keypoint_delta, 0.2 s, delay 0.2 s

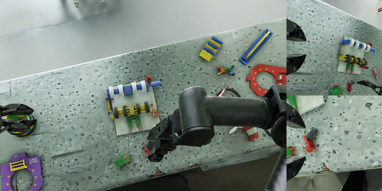R 30 960 122, -31 94 -13, 0 -13 -99, 59. L -352 806 196, 52 82 23, 41 0 -91, 26. Camera 1018, 0 95 31, 100 0 0

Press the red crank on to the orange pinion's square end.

R518506510457486487505495484 L500500500502500496498500504
